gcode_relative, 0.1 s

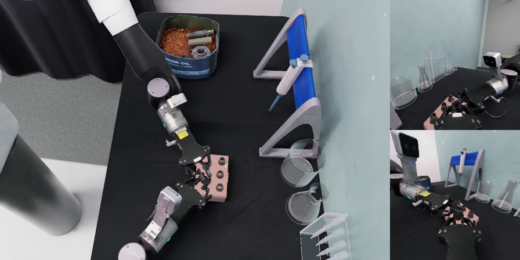R 520 14 68, 53 84 -11, 85 -53 1, 15. L 522 23 86, 58 -80 -15, -81 -59 0, 11. Camera 533 -286 888, -6 48 -88, 99 12 0

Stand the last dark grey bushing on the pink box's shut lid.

T1 G91 G1 X0.0 Y0.0 Z0.0 A0.0 B0.0 C0.0 S0.0
T2 G91 G1 X0.0 Y0.4 Z-0.5 A0.0 B0.0 C0.0 S17.9
